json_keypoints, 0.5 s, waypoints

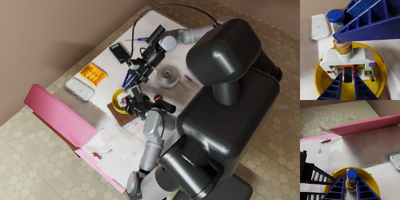R 439 5 210, 22 84 -50, 97 -25 2, 18. L 416 15 133, 85 -17 -50, -25 -97 -8, 20. Camera -42 415 1153, 32 -39 -86, -78 -62 -1
{"right": {"points": [412.3, -96.1, 269.5, 420.8, 9.2, 209.5, 457.5, -0.2, 210.0]}, "left": {"points": [314.0, 35.9, 193.0, 410.8, -4.3, 131.3, 420.8, 34.5, 134.7]}}

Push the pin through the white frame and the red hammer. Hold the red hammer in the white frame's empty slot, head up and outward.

{"right": {"points": [406.9, -120.7, 279.2, 414.9, -15.2, 219.6, 450.6, -24.1, 219.9]}, "left": {"points": [290.1, 42.2, 208.5, 386.7, 1.9, 146.5, 396.5, 41.1, 149.5]}}
